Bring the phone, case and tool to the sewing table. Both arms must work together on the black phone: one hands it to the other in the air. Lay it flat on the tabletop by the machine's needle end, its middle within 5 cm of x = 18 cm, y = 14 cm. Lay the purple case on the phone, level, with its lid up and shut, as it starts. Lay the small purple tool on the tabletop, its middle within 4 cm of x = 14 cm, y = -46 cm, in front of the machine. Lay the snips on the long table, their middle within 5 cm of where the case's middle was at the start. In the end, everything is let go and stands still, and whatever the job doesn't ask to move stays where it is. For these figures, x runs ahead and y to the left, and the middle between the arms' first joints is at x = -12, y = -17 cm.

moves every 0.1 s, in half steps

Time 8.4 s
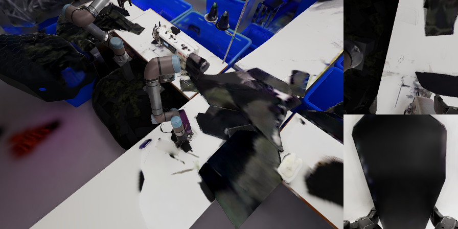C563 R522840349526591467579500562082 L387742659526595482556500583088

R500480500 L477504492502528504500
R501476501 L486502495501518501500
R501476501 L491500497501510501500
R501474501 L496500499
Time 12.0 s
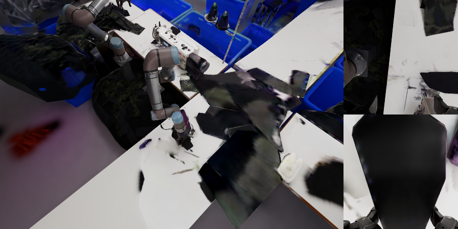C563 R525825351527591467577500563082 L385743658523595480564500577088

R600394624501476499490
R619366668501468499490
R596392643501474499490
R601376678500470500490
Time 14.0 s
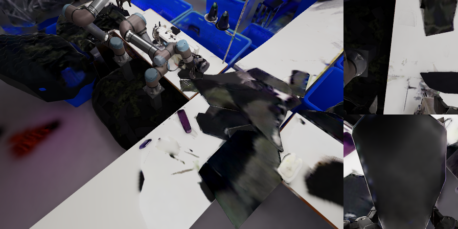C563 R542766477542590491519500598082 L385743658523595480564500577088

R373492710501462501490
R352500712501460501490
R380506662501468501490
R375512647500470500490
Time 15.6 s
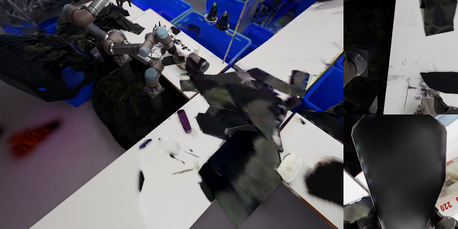C563 R508768520542591505488500599082 L385743658523595480564500577088

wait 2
R501498501
R502492510500494500490
R505482524500486500490
R507470539499476499490
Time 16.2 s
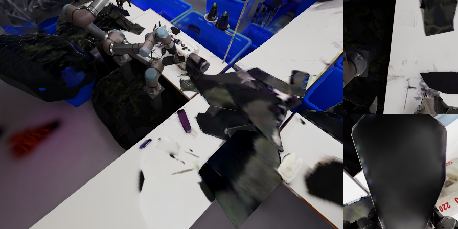C563 R508768521542591506486499599082 L385743658523595480564500577088

R509456558499464499490
R509446578499452499490
R510436597500442500490
R509428619500432500490
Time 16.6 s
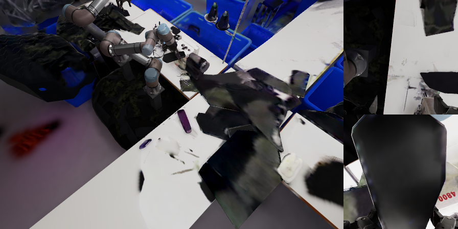C563 R509762529540591513468500595082 L385743658523595480564500577088

R505424640500424500490
R500420663500416500490
R490422686500410500490
R476424706499404499490
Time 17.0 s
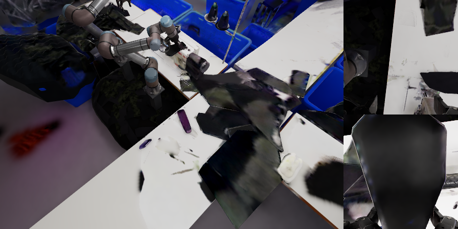C563 R510753548533591526439500579082 L385743658523595480564500577088

R458430728499400499490
R436436745499396499490
R443454694500420500490
R421460706500418500490
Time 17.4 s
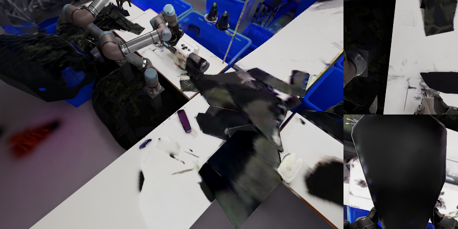C563 R504746574520591536413500549082 L385743658523595480564500577088

R396468718500414500490
R360474742500406500490
R381482693500424500490
R350490702501420499490
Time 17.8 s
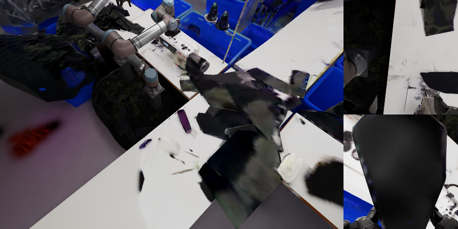C563 R493743597507591540402500519082 L385743658523595480564500577088

R319498703501418499490
R349500660501434499490
R312508670501428499490
R281516668501426501490
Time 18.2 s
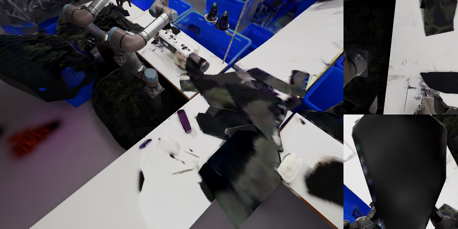C563 R474743619495591541401500488082 L385743658523595480564500577088

R318514631501440501490
R287522632501436501490
R263528623503434500490
R307524593501448499490
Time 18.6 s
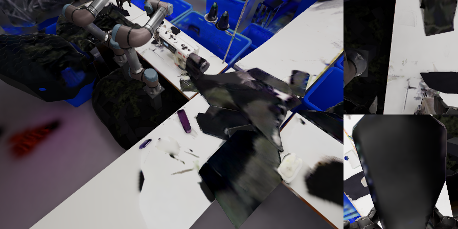C563 R446746638482591538409499459082 L385743658523595480564500577088

R285530588501444499490
R273534577501444499490
R259538569501442501490
R260540556501444501490
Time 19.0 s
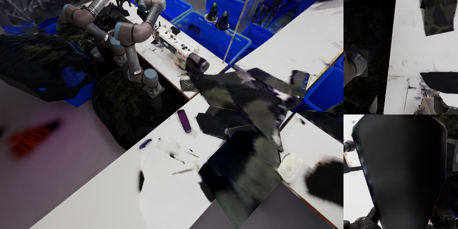C563 R420750648474591533421500439082 L385743658523595480564500577088

R279538542501450501490
R314532528501458501490
R362524518500470500490
R411514510500480500490
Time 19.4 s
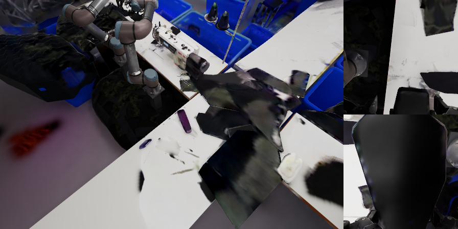C563 R398754651468591528432499426082 L385743658523595480564500577088

R448508506501488499490
R473502505501494499490
R486500503
R494498503
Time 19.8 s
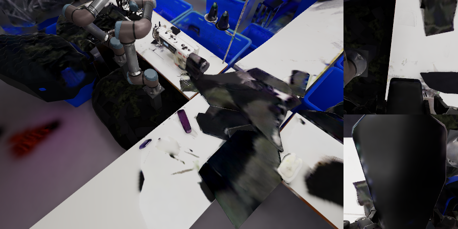C563 R392755652468591527436500423082 L385743658523595480564500577088

R497498503
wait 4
L503508500
L506516497
L508524494
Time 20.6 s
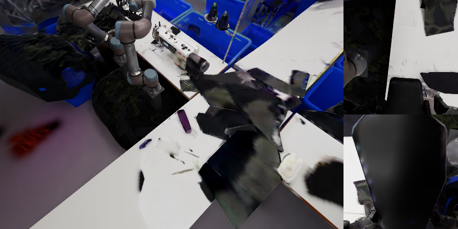C563 R392755652468591527436500423082 L385744658523595480564500577088

L513530493
L510526493
L510526493
L510526493
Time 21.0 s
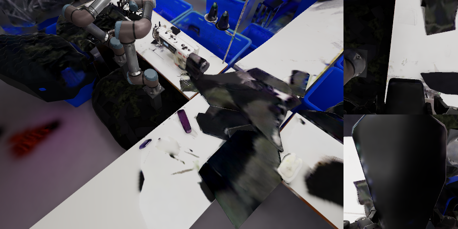C563 R392755652468591527436500423082 L386747657523595480564500577088

L510526493
L508520494
L508520494
L507518496
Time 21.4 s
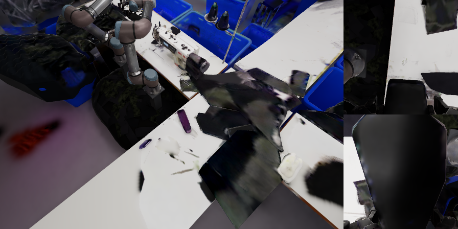C563 R392755652468591527436500423082 L387750656523595480564500577088

L507518496
L507518496
L507516496
L506514497
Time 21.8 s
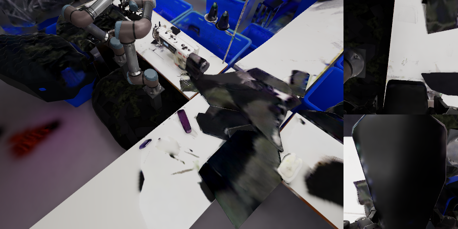C563 R392755652468591527436500423082 L388752656523595480564500577088

L504514496
L504512496
L503512497
L503510497
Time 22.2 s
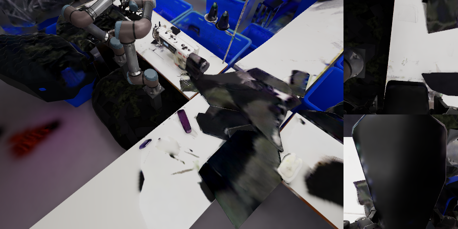C563 R392755652468591527436500423082 L388753656523595480564500577088

L504510498
L504508498
L504508498
L503508497
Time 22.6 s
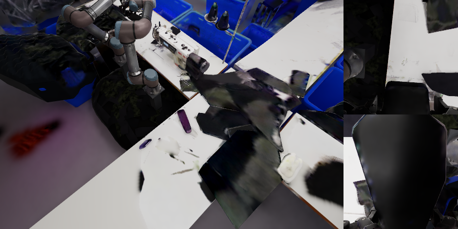C563 R392755652468591527436500423082 L388754655523595480564500577088

L503506497
L503506497
L503506497
L503506497
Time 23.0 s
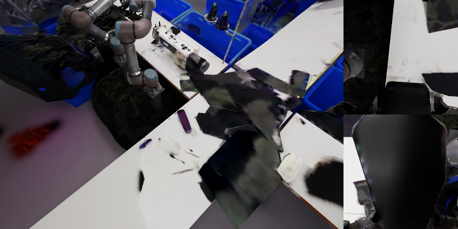C563 R392755652468591527436500423082 L389755655523595480564500577088

L504508498
L504508498
L503506500499500499460
L501504499499500499460
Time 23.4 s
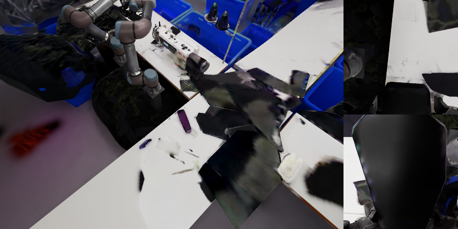C563 R392755652468591527436500423082 L389756655523595480564500577088

L501504499499500499460
hold
L500502500500500500460
L500502497500500500460
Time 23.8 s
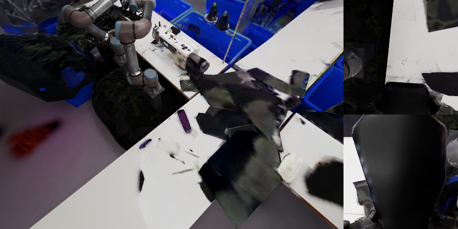C563 R392755652468591527436500423082 L389756655524595480564500577074

L499502499500500500460
R500498500501500501514 L499502499500500500460
R500496500501500501506
R500496500501500501506
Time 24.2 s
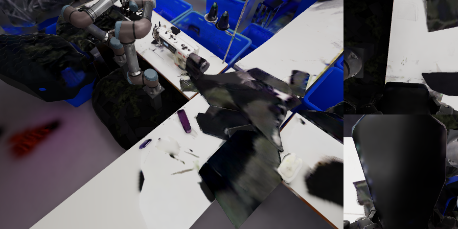C563 R392756652468591527436500423082 L389756655524595480564500577074

R500496500500500500506
R501488499500500500506
R504486496
R505476494
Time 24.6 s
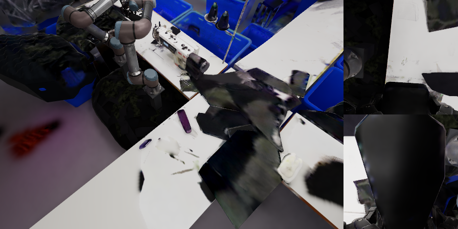C563 R392754652467590527436500423087 L389756655524595480564500577073

R508468494
R510464493
R510460493
R508464491
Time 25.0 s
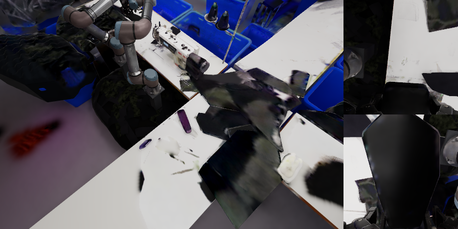C563 R393750651467590527436500423087 L389756655524595480564500577073

R507470493
R505480494
R504488496
R503494497
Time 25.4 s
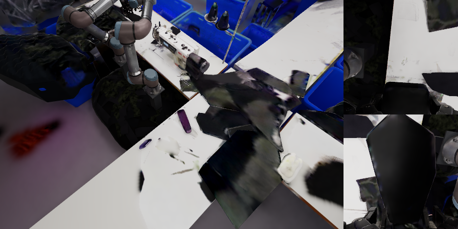C563 R393747651467590527436500423087 L389756655524595480564500577073

hold
hold
hold
hold
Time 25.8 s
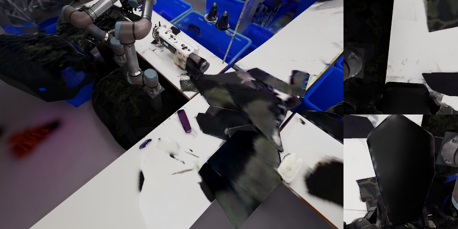C563 R394746651467591527436500423087 L389756655524595480564500577073

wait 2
R511502500500502500500
R546500492499512499500
R601500477496524499500
R666498456493540499500
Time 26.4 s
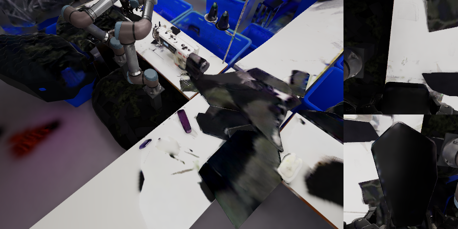C563 R399746650469591528433500426087 L389756655524595480564500577073

R726500427490556496500
R691500435491548497500
R724506406489560498500
R749514370486572498500
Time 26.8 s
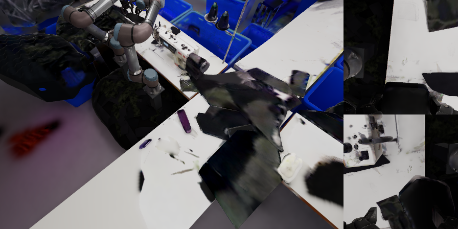C563 R424746642477592530418498442087 L389756655524595480564500577073

R703514387489560498500
R728522346486574498500
R665520381489556498500
R688532339487570499500
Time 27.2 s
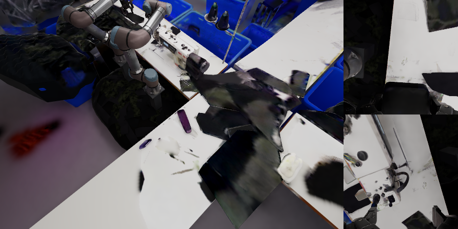C563 R451748626486594531406497467087 L389756655524595480564500577073

R699546295484584499500
R659542326487572499500
R662556287486584500500
R647574262483594500500
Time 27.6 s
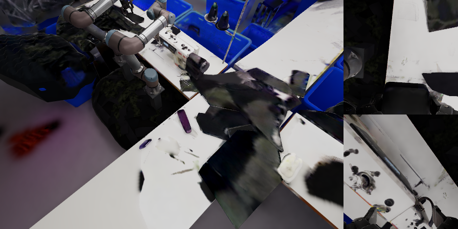C563 R472752603496596528400497499087 L389756655524595480564500577073

R612562306486576503500
R600580283484586502500
R580594273483592503500
R556578319486572503500
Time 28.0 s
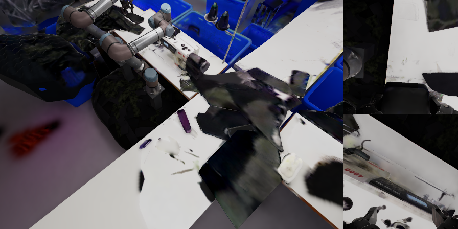C563 R486761577505598521406497535087 L389756655524595480564500577073

R541592311487578505500
R524600314487580505500
R513612314486586506500
R501614325486584506500
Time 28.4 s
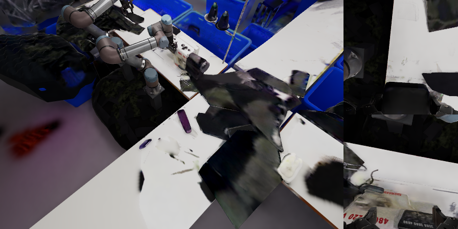C563 R490772554509599514423498564087 L389756655524595480564500577073

R493608347489576506500
R488594379490564505500
R488572414493546504500
R490548447494530503500
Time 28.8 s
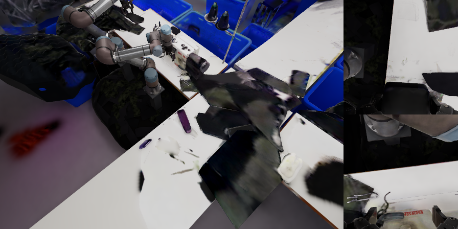C563 R489784539510599507444500583087 L389756655524595480564500577073

R493530469497518503500
R495516485499510501500
R498510493
R497506497
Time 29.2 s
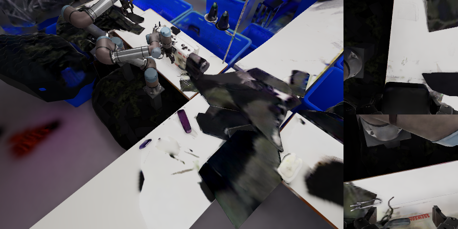C563 R489786536510599505448501586087 L389756655524595480564500577073

R499504499
hold
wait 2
L504508504
L510528515
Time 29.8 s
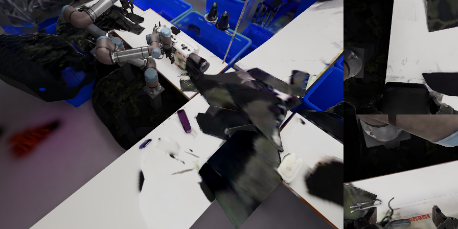C563 R489786536510599505449501586087 L389756655524595480564500577073

L519560529
L528602543
L531642554
L530678559499498499490
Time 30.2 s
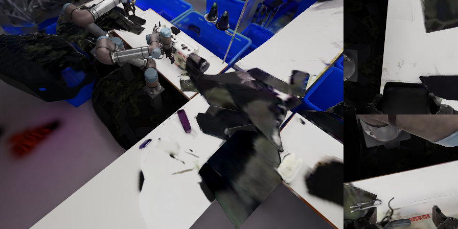C563 R489786536510599505449501586087 L392767660524595480564500577073

L524706556
L513726545499496499490
L499736530
L486734512499496499490
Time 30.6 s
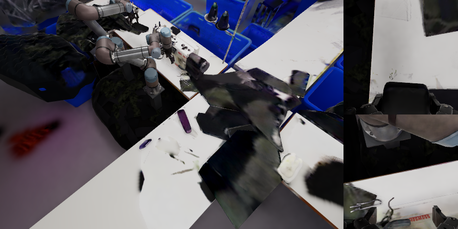C563 R489786536510599505449501586087 L395789666524595480563500577073

L474722495
L467700480499496499490
L462672470
L462638467
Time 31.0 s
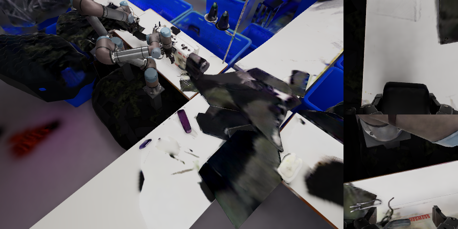C563 R489786536510599505449501586087 L391817665525595480562500578073

L469600471
L478564479
L487536488
L493518493
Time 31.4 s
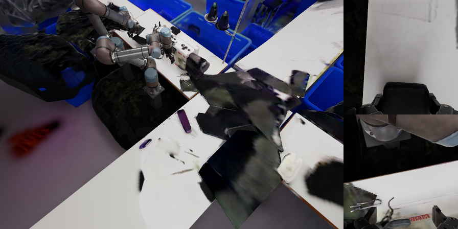C563 R489786536510599505449501586087 L388827662526595480562500579073

L496508496
L498504496
L500504497
hold
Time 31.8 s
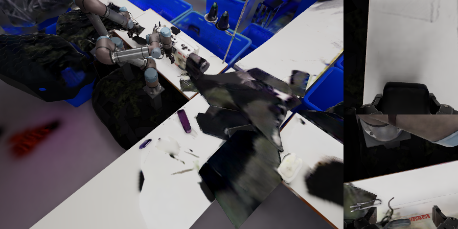C563 R489786536510599505449501586087 L388827662526595480562500579073

hold
L500510500
L500518500
L500528500
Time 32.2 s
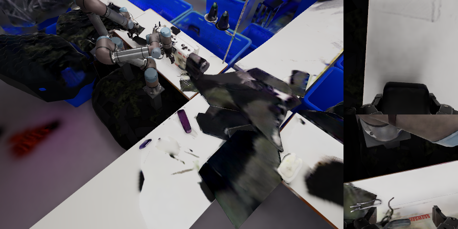C563 R489786536510599505449501586087 L388829662526595480562500579073

L500536500
L500542500
L499544501
L499536501
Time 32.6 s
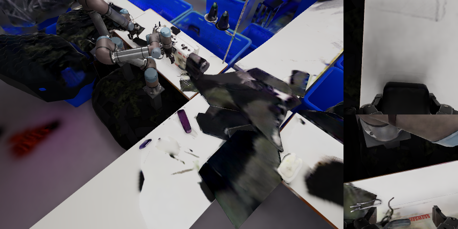C563 R489786536510599505449501586087 L388833662526595480562500579073

L499532501
L499530501
L499524501
L499522501
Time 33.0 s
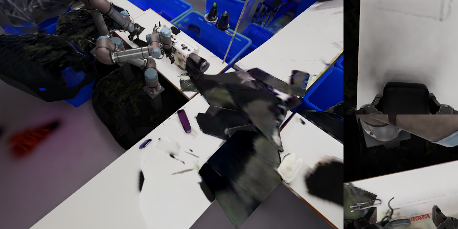C563 R489786536510599505449501586087 L388837662526595480562500579073

L499520501
L499514501500500500515
L499510501500500500515
L500506500500500500515
